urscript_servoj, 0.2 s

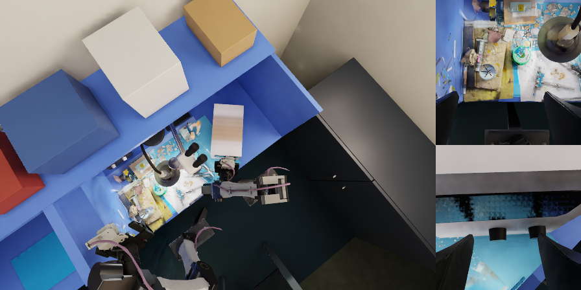R joints 57 89 44 -65 62 111, 210 -153 84, 65 -62 -45, -68 -73 3, 66. L joints 28 68 111 -87 21 18, 206 282 399, 77 -1 -64, 0 -100 1, 87. Camera 167 -63 1139, 13 -10 -99, -59 -81 0
servoj([0.9944, 1.5551, 0.7651, -1.1341, 1.0754, 1.9320]) # right
rq_move(62) # right
servoj([0.4911, 1.1849, 1.9423, -1.5130, 0.3732, 0.3203]) # left
rq_move(0) # left

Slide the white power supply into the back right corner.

servoj([1.0015, 1.5520, 0.7757, -1.1357, 1.1199, 1.9420]) # right
rq_move(60) # right
